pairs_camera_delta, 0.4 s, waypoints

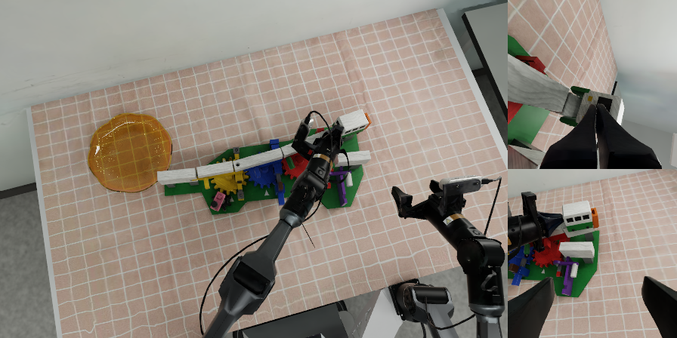R 373 47 941, -22 -49 84, 97 -14 17, 90. L 223 -103 1095, 43 -64 64, 23 -61 -76, 0. Camera 1180, 0 -26 -97

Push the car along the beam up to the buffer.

R: position x=+0 y=+0 z=+0 grip=+1 | L: position x=+0 y=-7 z=-15 rotation rx=+1.8 ry=+1.1 rz=-0.3 grip=+1
